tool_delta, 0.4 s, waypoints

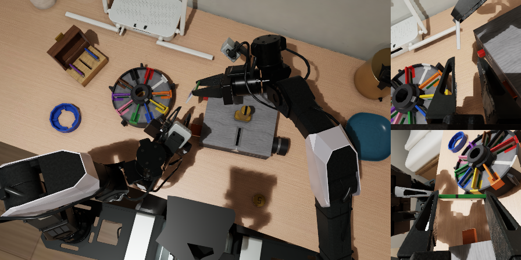R 10 777 279, -96 27 -1, 18 67 72, 45. L -30 787 216, 42 31 85, 80 32 -51, 24. Camera 929, 0 98 22, 100 0 0

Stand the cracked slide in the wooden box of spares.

R498501502500500500495 L514495501503505497501
